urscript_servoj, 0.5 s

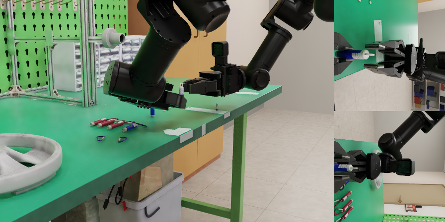R joints -49 -29 117 -64 -67 -54 23, 402 37 103, 19 98 -1, 98 -19 0, 26. L joints -47 36 -93 -55 52 -32 -58, 409 70 61, -14 -93 -34, -99 15 2, 13. Camera -173 1087 297, 51 -83 -22, -85 -53 0
servoj([-0.8563, -0.5019, 2.0396, -1.1111, -1.1626, -0.9338, 0.3945]) # right
rq_move(194) # right
servoj([-0.8185, 0.6255, -1.6289, -0.9593, 0.9093, -0.5621, -1.0182]) # left
rq_move(225) # left

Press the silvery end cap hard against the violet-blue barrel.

servoj([-0.8425, -0.4661, 2.0297, -1.0694, -1.1734, -0.9322, 0.4039]) # right
rq_move(206) # right
servoj([-0.8191, 0.6227, -1.6271, -0.9544, 0.9087, -0.5630, -1.0210]) # left
rq_move(255) # left
